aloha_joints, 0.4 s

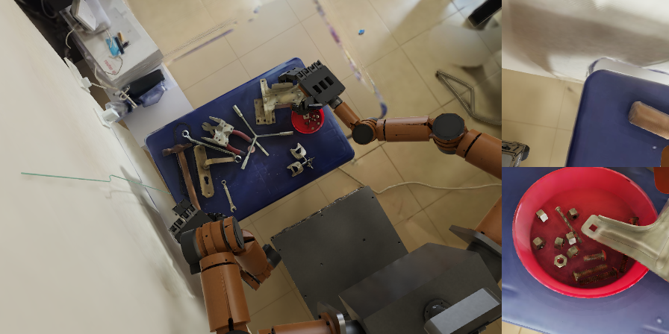R joints 152 -89 -4 32 -30 -51 -38, 660 -71 54, -1 48 -88, -88 41 24, 79, tips -92 -65 156, -132 -158 149, -97 -166 152, -37 -90 43, -19 -109 34. L joints -160 -83 -109 -102 144 -126 2, 441 465 85, 17 5 -98, 59 80 14, 76, tips -94 68 154, -121 147 153, -97 166 151, -37 91 42, -18 109 35. Camera 376 268 1474, 9 -5 -99, -49 -87 0
[-2.786, -1.455, -1.903, -1.778, 2.514, -2.196, 0.030, 0.50, -0.094, 0.068, 0.154, -0.121, 0.147, 0.153, -0.097, 0.166, 0.151, -0.037, 0.091, 0.042, -0.018, 0.109, 0.035, 2.653, -1.558, -0.070, 0.554, -0.530, -0.899, -0.656, 0.52, -0.092, -0.065, 0.156, -0.132, -0.158, 0.149, -0.097, -0.166, 0.152, -0.037, -0.090, 0.043, -0.019, -0.109, 0.034]

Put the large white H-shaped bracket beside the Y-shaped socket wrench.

[-2.786, -1.455, -1.903, -1.778, 2.514, -2.196, 0.030, 0.49, -0.094, 0.069, 0.154, -0.122, 0.147, 0.152, -0.097, 0.167, 0.150, -0.037, 0.091, 0.042, -0.019, 0.109, 0.034, 2.664, -1.536, -0.015, 0.631, -0.518, -0.925, -0.730, 0.50, -0.090, -0.066, 0.155, -0.132, -0.157, 0.150, -0.095, -0.164, 0.153, -0.038, -0.091, 0.042, -0.019, -0.109, 0.034]
